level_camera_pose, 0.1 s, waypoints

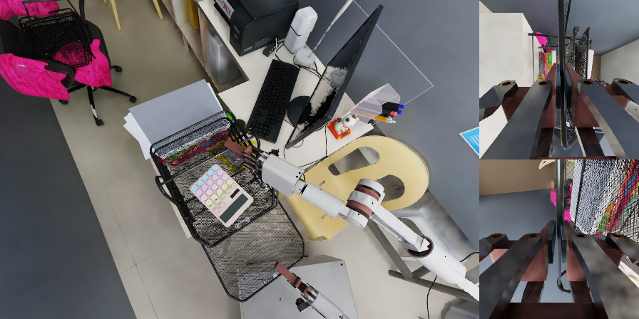R 23 492 188, -77 29 57, 16 95 -27, 6. L 183 666 -131, -78 -1 63, -1 -100 -2, 4. Base. Head 20 38. Camera 796, 9 95 30, 100 -9 0
R506623297423529557516595473006 L546667217422499563499400498004 B500500500 E500500

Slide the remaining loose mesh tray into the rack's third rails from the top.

R506623297423530557517595473000 L544667219423498564501400498000 B500500501 E498499
